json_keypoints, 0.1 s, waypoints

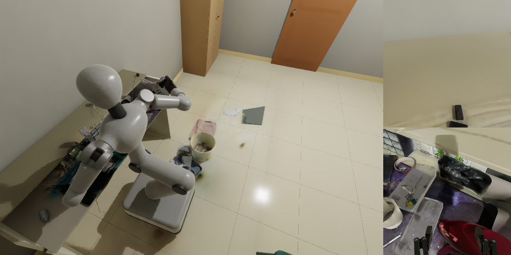R 257 -537 159, 71 38 -59, 48 -88 1, 69. L 451 10 106, 91 -23 -34, -25 -97 0, 7. Camera -610 515 1236, 24 -61 -75, -93 -36 0
{"right": {"points": [170.9, -583.0, 229.8, 235.2, -497.8, 159.1, 277.9, -576.3, 159.8]}, "left": {"points": [341.7, 38.6, 146.4, 447.6, -2.9, 105.5, 454.4, 23.7, 105.6]}}

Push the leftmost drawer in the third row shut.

{"left": {"points": [345.8, 38.2, 147.5, 451.7, -2.9, 106.4, 458.4, 23.4, 106.4]}}
